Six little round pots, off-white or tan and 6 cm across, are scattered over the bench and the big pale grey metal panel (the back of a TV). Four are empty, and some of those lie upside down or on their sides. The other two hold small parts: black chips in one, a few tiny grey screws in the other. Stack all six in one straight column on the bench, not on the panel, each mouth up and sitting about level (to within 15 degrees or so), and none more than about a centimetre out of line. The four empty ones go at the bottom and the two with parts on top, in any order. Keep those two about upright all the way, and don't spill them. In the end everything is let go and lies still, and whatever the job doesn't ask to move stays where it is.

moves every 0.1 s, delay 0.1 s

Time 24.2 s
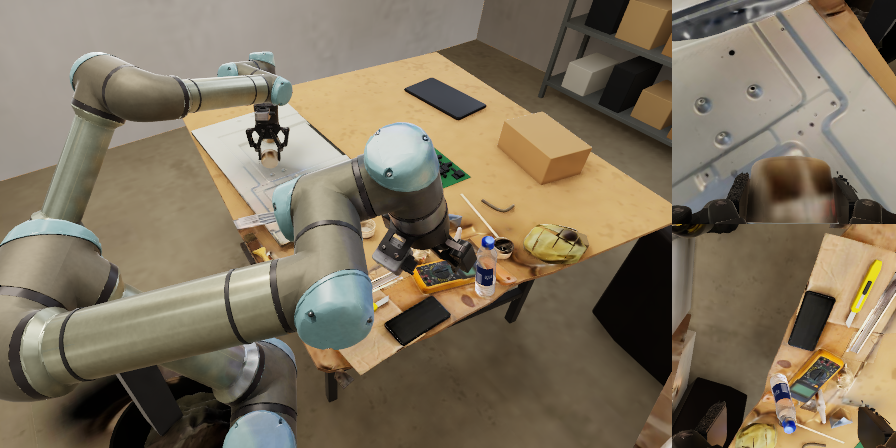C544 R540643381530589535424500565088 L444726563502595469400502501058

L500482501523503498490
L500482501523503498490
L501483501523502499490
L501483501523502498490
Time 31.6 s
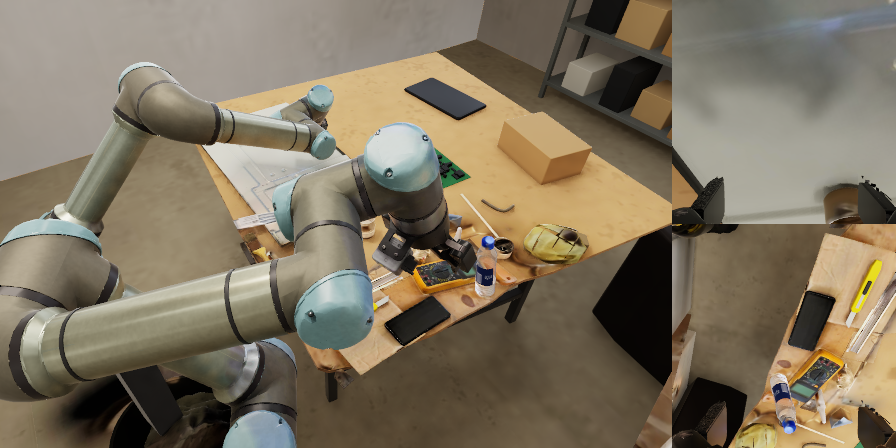C544 R540643381530589535424500565088 L463725598474581553409499458087

L423502553493488495500
L450501532495492497500
L478501513498496499500
L495502503
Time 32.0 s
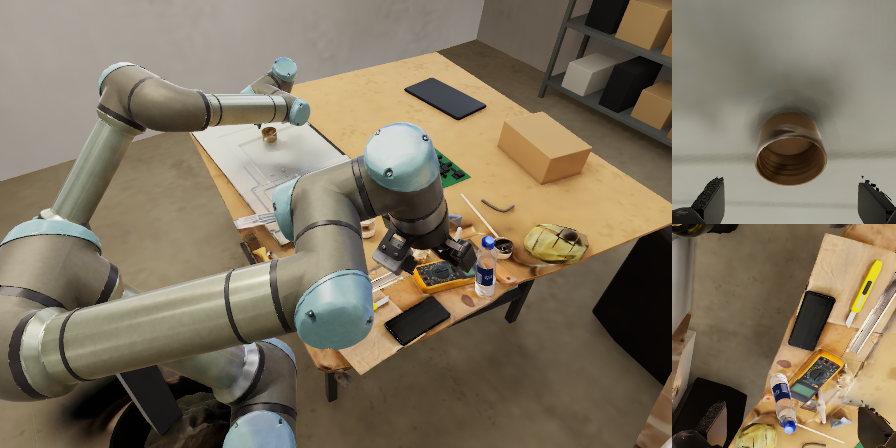C544 R540643381530589535424500565088 L438725617472586542417500445087

L500502500
L500502499
hold
hold
hold
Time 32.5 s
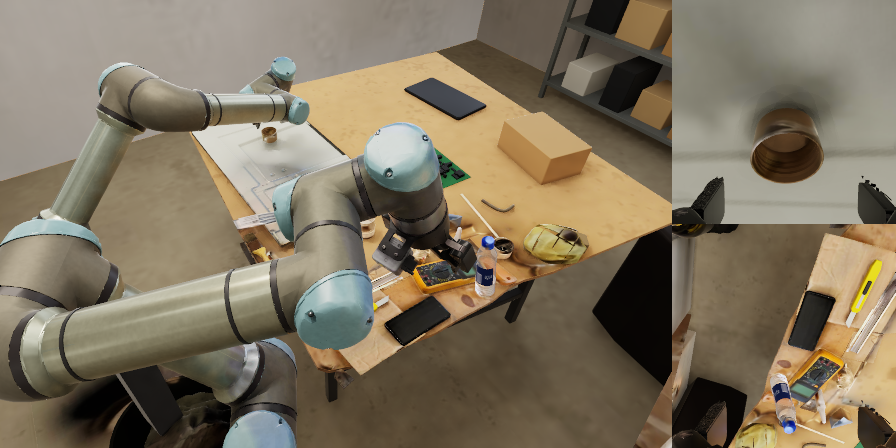C544 R540643381530589535424500565088 L437726617472587541417500444087

hold
L500506500
L500512501
L500517501
L500518501
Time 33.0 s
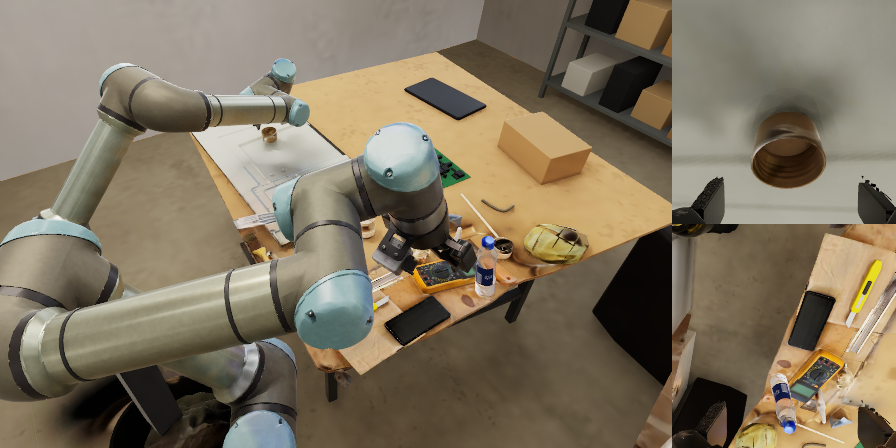C544 R540643381530589535424500565088 L437728617472587542417500444087

L500518501
L500518501
L500518501
L500518501
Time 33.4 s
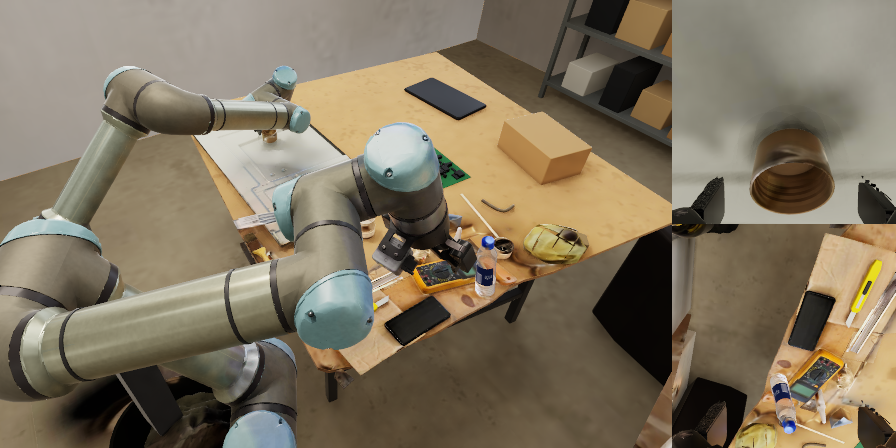C544 R540643381530589535424500565088 L438734617472587542417500444087

L499513500
L499508500500500500460
L499504500500500500460
L499502501500500500460
